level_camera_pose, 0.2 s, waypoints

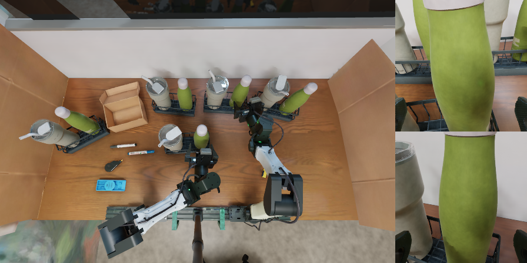R 219 780 369, -26 18 95, 96 0 27, 89. L 13 773 150, 0 24 97, 100 9 -2, 90. Camera 981, 0 96 27, 100 0 0
R555695342474518595596500527089 L503693288500524597600509498090

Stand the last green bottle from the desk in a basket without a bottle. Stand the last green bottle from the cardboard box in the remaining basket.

R560693331491526596600501509090 L503683289511526596599503488091
